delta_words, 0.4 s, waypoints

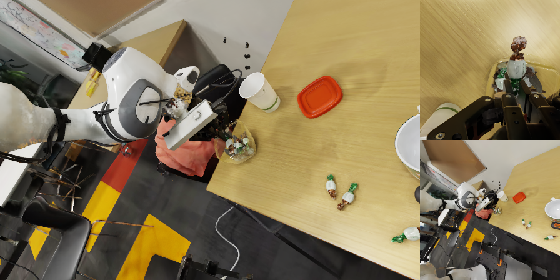R -370 478 467, 1 100 2, -98 1 -22, 12. Camera 604, -53 60 60, 74 67 0

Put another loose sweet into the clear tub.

R left 36 down 8 away 41 tipnear 1 cw 1 tipleft 1 close 12
